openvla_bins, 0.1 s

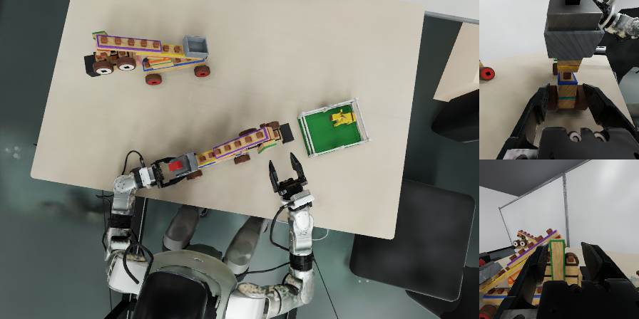R 103 3 706, -33 -91 -25, 92 -37 11, 51. L -179 27 864, 95 -30 2, 30 95 -6, 52. Camera 935, 0 -7 -100

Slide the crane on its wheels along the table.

128 128 128 128 128 128 161 130 127 128 128 128 128 161
